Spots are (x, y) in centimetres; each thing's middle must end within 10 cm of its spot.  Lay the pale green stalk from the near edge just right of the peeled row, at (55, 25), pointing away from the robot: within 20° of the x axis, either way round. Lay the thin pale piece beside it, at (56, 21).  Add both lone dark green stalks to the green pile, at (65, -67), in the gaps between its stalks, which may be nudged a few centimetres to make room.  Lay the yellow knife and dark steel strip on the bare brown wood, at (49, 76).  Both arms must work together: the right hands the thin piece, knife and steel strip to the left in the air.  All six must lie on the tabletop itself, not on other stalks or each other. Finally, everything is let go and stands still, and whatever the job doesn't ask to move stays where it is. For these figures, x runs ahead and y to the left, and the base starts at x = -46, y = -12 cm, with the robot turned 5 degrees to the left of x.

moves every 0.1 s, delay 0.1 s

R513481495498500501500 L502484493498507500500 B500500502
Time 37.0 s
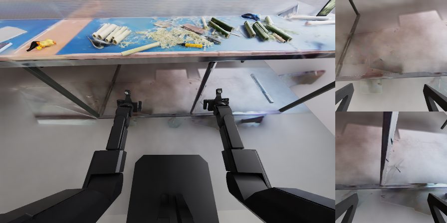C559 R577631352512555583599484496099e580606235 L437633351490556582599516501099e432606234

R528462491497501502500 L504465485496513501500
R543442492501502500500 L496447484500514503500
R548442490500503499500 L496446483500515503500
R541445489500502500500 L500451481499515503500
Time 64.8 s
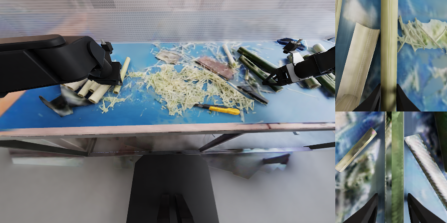C560 R612576331488590541596500527042e647522239 L448575328501594535600500498020e386516280

hold
hold
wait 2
R499501500500500500460 L500500500500500500514
R499501500500500500460 L500500500500500500508
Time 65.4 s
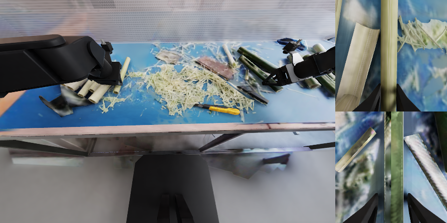C560 R612577331488590541596500527034e647522239 L448575328501594535600500498020e386516280

R500500500500500500473 L500500500500500500506
R499501500500500500476
R499501500500500500476
R499500500500500500476
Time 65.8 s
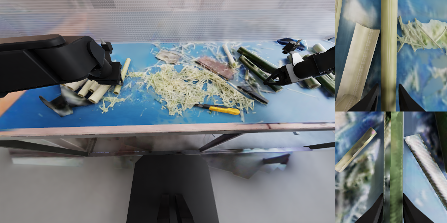C560 R612577331488590541596500528025e647522239 L448575328501594535600500498028e386516280

R499500500 L500486500
L500471500
L500465503
R500476500 L500461502
R501452500 L500458497
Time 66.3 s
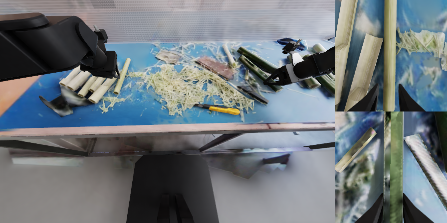C560 R612576330489591540596500527025e647521239 L448565329501594535600500499028e386510279

R514451500503503501490 L500468501
R528461499506507501490 L500488500
R539477490502510499490 L500504496
R543482490502510499490 L500504496
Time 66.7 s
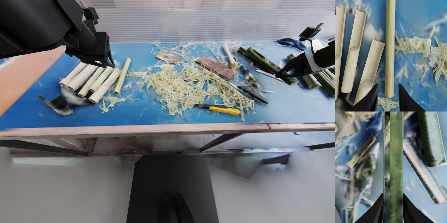C560 R618565328491592539597500523025e648518235 L448554330501593537600499499028e386504278

R544487491503510500490 L500504496e502492500
R547491490502512500490 L500504496e502492499
R536494490500509499490 L498497501
R534496490500508499490 L501497501
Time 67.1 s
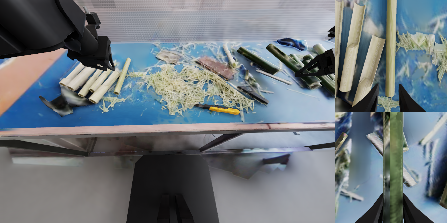C560 R631562326495591542599500511025e648513229 L448556329500594535600500499028e386503278

R537496490501509500490
R547496486500512500490
R538496488500510499490
R535497488500509499490
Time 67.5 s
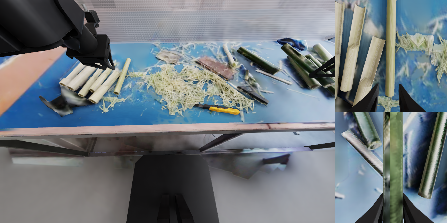C560 R642562324499590543600500503025e648511225 L448556329500594535600500499028e386502278

R537497488500509500490
R546497485500511500490
R539495487500510499490
R531505488500508499490
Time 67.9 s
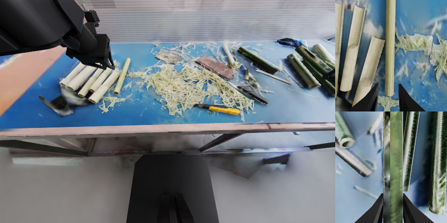C560 R653563321502591542600500493025e648509223 L448556329501594535600500499028e386502278

R525514491500506500490
R525518488498506500490 Le501495499
R523511490500506500490 Le501495499
R514508493501504500490
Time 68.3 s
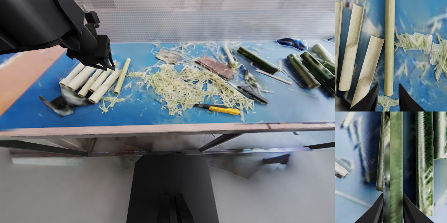C560 R660569319505591542599500487025e648508223 L448556328501594535600499499028e386501277

R510508493
R508506494
R507505494
R505507494 L500502499
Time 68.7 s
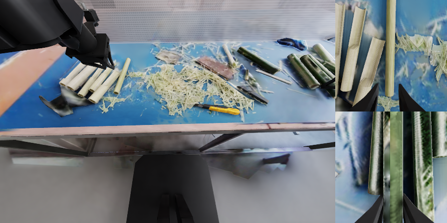C560 R662573319506590543599500485025e648508224 L448555329500593536600500499028e386501277

R504506495 L500502499
R504507495 L500502499
R504506496
R505501497
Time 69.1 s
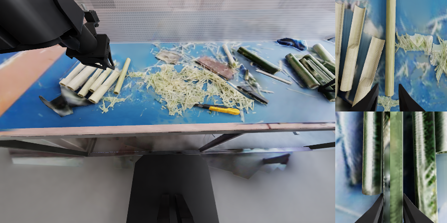C560 R662576318506590542599500485025e648508224 L448556329501594535600500499028e386501277

R504499498
R504499497
R504499497
R504499497
R504499497
R503499497
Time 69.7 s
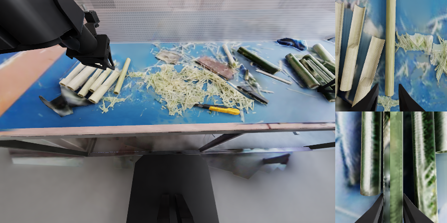C560 R663576318506590542599500485025e648508224 L448556328501594535600500499028e386501277

R502500498
R502500498
R502500498
R502500498
R502500499
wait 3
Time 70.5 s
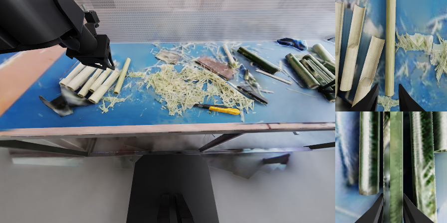C560 R663576318506590542599501484025e648508224 L448556328501594535600500499028e386501277

hold
R500500500500500500514
R500500500500500500509
R500500500500500500508
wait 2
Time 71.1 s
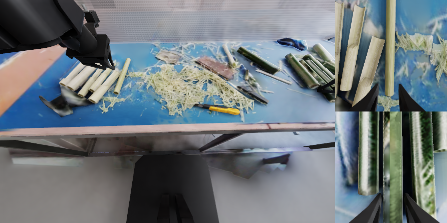C560 R663576318506590542599501484033e648508224 L448556328501594535600500499028e386501277

hold
R499477501
R499456501
R489450518504495499500
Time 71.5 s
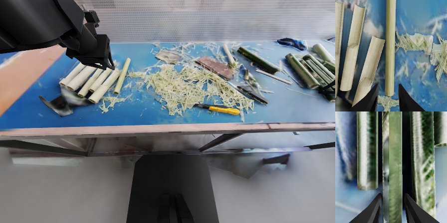C560 R663574316506592538599501484033e648508224 L448556328501594535600500499028e386501277

R478457532505490499500
R466479538504488501505
R462493543504487502505
R466497537502488502500
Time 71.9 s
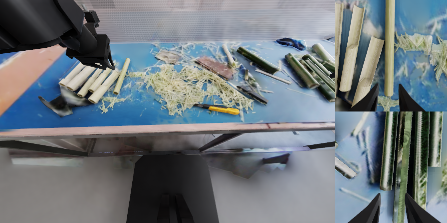C560 R657562324503592540600499495036e648512226 L448556328501594535600500499028e386501277

R472493536503490501500
R472492536503490501500
R470493535503490502500
R470493536503490502506
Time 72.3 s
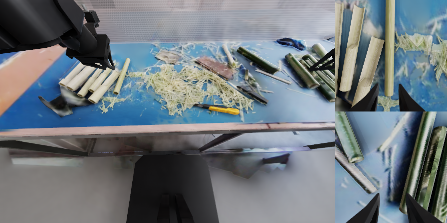C560 R647562335497592540600499509037e648518237 L448556328501594535600500499028e386501277

R470493535503490501506
R471492535503490501500
R470493534503489501500
R471493535503490501500
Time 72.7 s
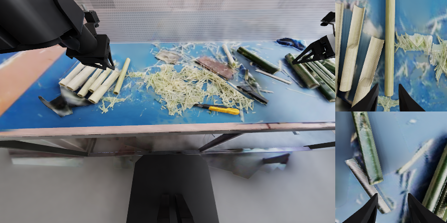C560 R637561346491591540597499523042e645523248 L448556328501594535600500499028e386501277

R473495532501491501500
R480494523502494501500
R484496519502496501506e493494518
R485497516501495500506e493492517
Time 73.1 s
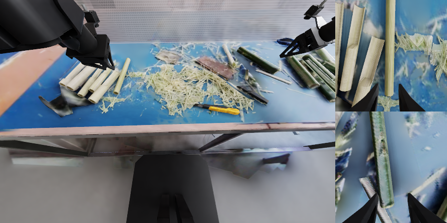C560 R629560355486591540594500533043e642526258 L448556328501594535600500499028e386501277

R485494517500495500500
R482496517501495501500
R483497515501496501500
R488496511501497500500
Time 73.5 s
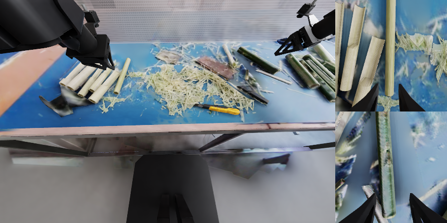C560 R626560359484591539593500538047e640524263 L448556328501594535600500499028e386501277

R489495511501497500500e495491511
R488495511501496500500e495489511
R487495511501496500500
R487496511501497501500
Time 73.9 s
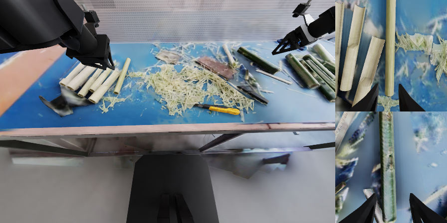C560 R624560361484591538591499541047e639522265 L448556328501594535600500499028e386501277

R488496509
R490495507
R492494505
R492495505
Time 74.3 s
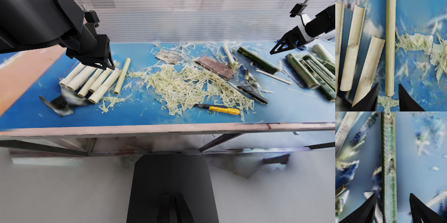C560 R623560363483591537591500542047e638522267 L448556328501594535600500499028e386501277

R492494505
R492495505
R492496505
R495499503
R498499501
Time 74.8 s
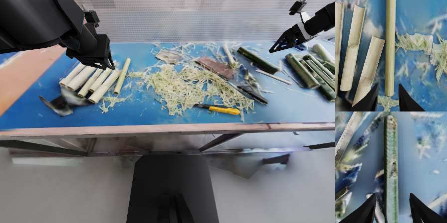C560 R621559364482591538590500543047e637521268 L448556328501594535600500499028e386501277

hold
hold
R499515501
R498527503
R499531500
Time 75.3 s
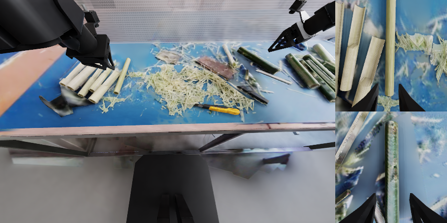C560 R620560365481589541590500543047e637522268 L448556328501594535600500499028e386501277

R499532499497499499500
R499526500
R500524499
R500523498
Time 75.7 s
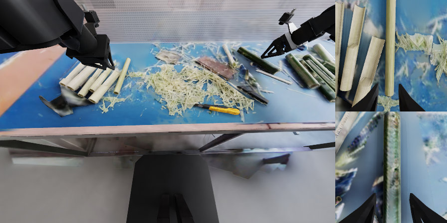C560 R620568366481590540590500544047e636524269 L448556328501594535600500499028e386501277

R500516498
R499514498
R500514498
R500517497
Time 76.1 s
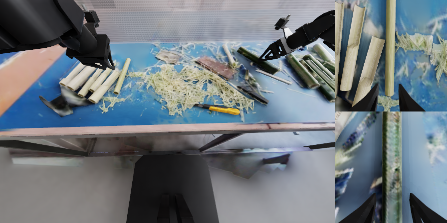C560 R620571366481590540590500544047e636525269 L448556328501594535600500499028e386501277

R500516498
R500516498
R499515498
R500513497
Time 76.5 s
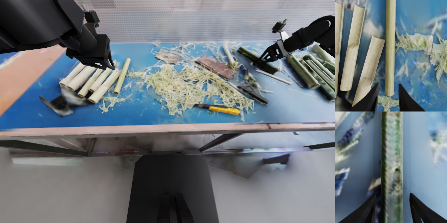C560 R620574366481590540590500544047e636526270 L448556328501594535600500499028e386501277

R500510498
R500508498
R500508498
R499508498
R500508498
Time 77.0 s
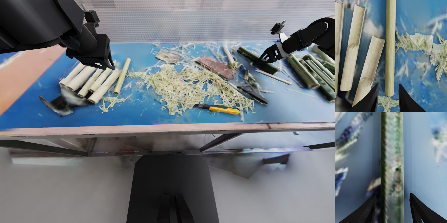C560 R620575366481590539590500543047e636526270 L448556328501594535600500499028e386501277

R499506498
R499503499
hold
hold
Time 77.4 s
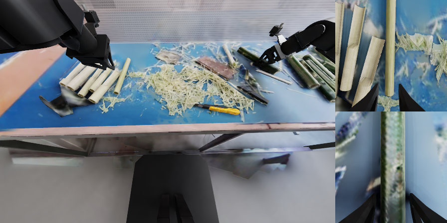C560 R620577365481590539590500544047e636527270 L448556328501594535600500499028e386501277

hold
R500501500500500500460
R500501500500500500460
R501501500500500500467
R501501500500500500471
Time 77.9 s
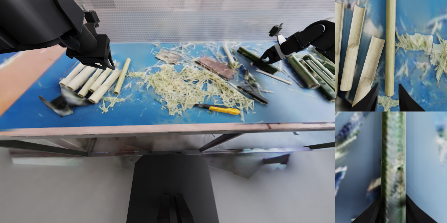C560 R620577366481590539590500544030e636527270 L448556328501594535600500499028e386501277

R501501500500500500471
R501501500500500500471
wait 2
R501479499
R501456499
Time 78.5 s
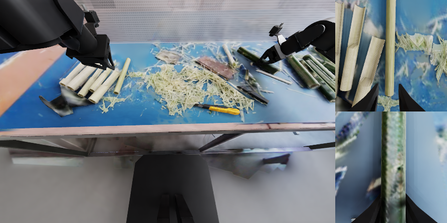C560 R620577365481591538590500544030e636527270 L448556328501594535600500499028e386501277

R513449493502504500490
R526451488505507501490
R537469478504508501490
R540480478504509500490
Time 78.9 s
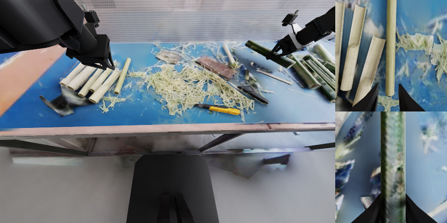C560 R625566361484592536592501539030e638523266 L448556328501594535600500499028e386501277

R535487478503509500490
R529490479502507501490
R530493477502507501490
R534492477502508501490
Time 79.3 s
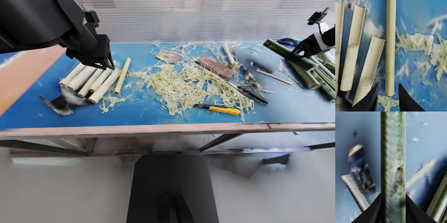C560 R639564353489592539596500527030e643521256 L448556328501594535600500499028e386501277

R535491475502508500490
R535491477502509500490
R533492477502509501490
R533492478502509501490
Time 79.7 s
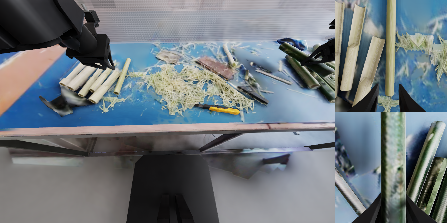C560 R651564345494592540599500517030e645519248 L448556328501594535600500499028e386501277

R535492477502509500490
R535492477503509500490
R537492475502509500490
R538492474501510501490
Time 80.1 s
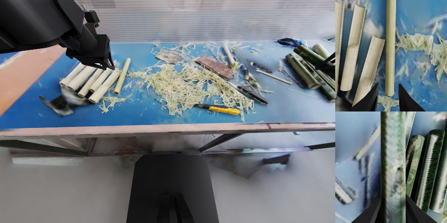C560 R662564337498591541600499507030e647517241 L448556328501594535600500499028e386501277

R538492476502510501490
R537493476502510500490
R537494474502510500490
R537494474502509500490
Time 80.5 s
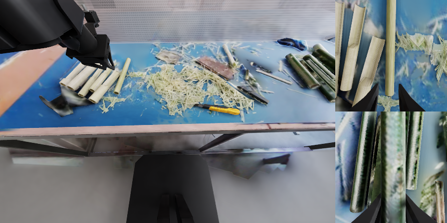C560 R675564329502591541600500495030e648515236 L448556328501594535600500499028e386501277

R531505478501508500490
R523513484501507501490
R515517487500504501490
R512513490501503500490
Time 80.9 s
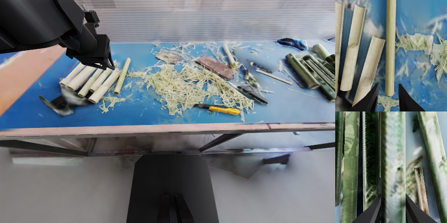C560 R685570323505591542599500487030e648515234 L448556328501594535600500499028e386501277

R508504492
R505503494
R504502496
R505505495
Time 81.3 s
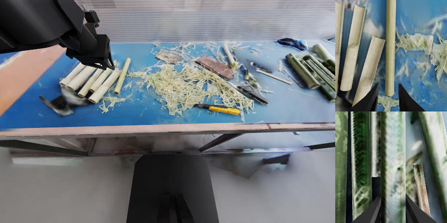C560 R686574322506591542599500486030e648515234 L448556328501594535600500499028e386501277

R504504496
R503503497
R501503499
R501504499
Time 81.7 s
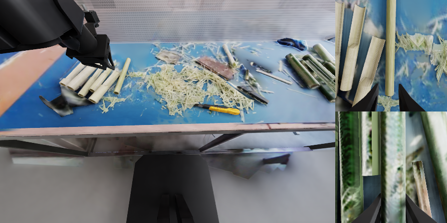C560 R687576322507591542599500485030e648515235 L448556328501594535600500499028e386501277

R501503498
R501502497
R501501497
R501501497
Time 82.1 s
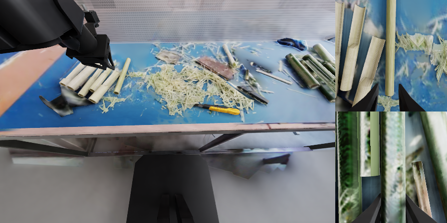C560 R687577322507590543599500485030e648515235 L448556328501594535600500499028e386501277

R501501497
R501501497
R501501497
R500502498
R499502498
R500502498
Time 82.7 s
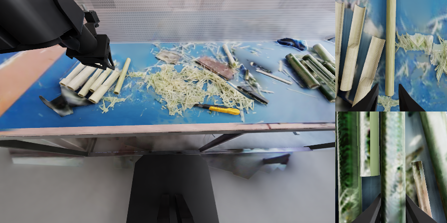C560 R687577322506590543599501485030e648515235 L448556328501594535600500499028e386501277

R500502499
R500502499
R500502499
R500501499
R500502499
R500502499
hold
R500502499499500500514
R499502499499500500509
R500501499499500500508
R502501498
R502501498
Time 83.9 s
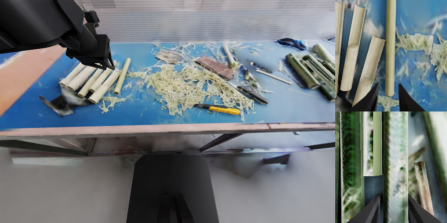C560 R686576322505590543599501485036e648515234 L448556328501594535600500499028e386501277

R503501498
R502478499
R502455498
R489451511505499499500
R479456519509499499500
R470470518505497499500
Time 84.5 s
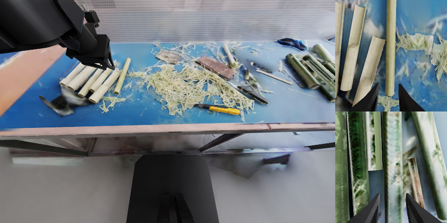C560 R685568320507592539598500482037e648514233 L448556328501594535600500499028e386501277

R465477522506495499500
R463481523507495499500
R461485522506496500500
R473487516504496500500
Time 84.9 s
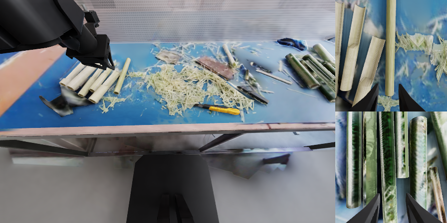C560 R674565326507591541599500484037e648513232 L448556328501594535600500499028e386501277

R472488517504496500500
R468487521505497500500
R456487526506494500500
R465487522506494500500
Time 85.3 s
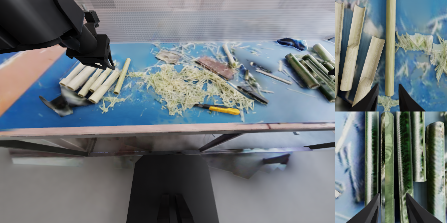C560 R665564330507591542599500484037e648514232 L448556328501594535600500499028e386501277

R467486521505495500500
R467485521505497500500
R457485526506495500500
R465485522506495500500
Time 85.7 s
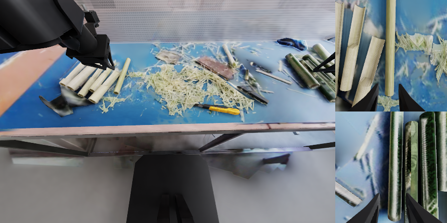C560 R655565335506590544599500486037e648515236 L448556328501594535600500499028e386501277

R467484521506495500500e499511511
R468483521506497500500e498512513
R456489523505495501500
R465493517504495501500
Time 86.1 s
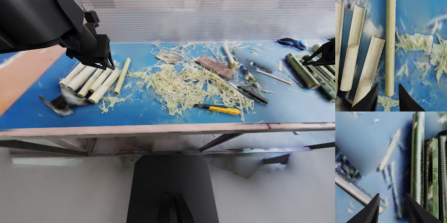C560 R644562342506588547599500488037e647518240 L448556328501594535600500499028e386501277

R467491517504495501500
R469489517504498500500
R458489523505496500500
R464487518505495501500
